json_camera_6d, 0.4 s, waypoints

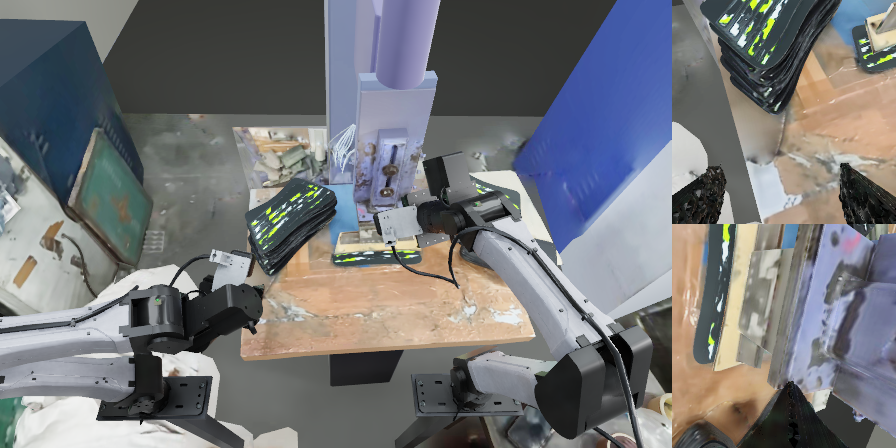R 146 -12 810, -26 1 97, -25 -97 -6, 0. L -174 121 772, 19 -22 96, 97 22 -14, 62. Camera 853, 0 -57 -82
{"right": {"position": [0.146, -0.012, 0.810], "rotation": [-0.932, 0.258, -0.253, -0.251, -0.966, -0.061], "gripper": 0.000}, "left": {"position": [-0.174, 0.121, 0.772], "rotation": [0.180, -0.950, -0.256, 0.966, 0.220, -0.137], "gripper": 0.062}}

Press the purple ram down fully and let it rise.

{"right": {"position": [0.137, -0.030, 0.811], "rotation": [-0.896, 0.327, -0.299, -0.310, -0.945, -0.105], "gripper": 0.000}, "left": {"position": [-0.174, 0.121, 0.772], "rotation": [0.180, -0.950, -0.255, 0.966, 0.220, -0.137], "gripper": 0.061}}
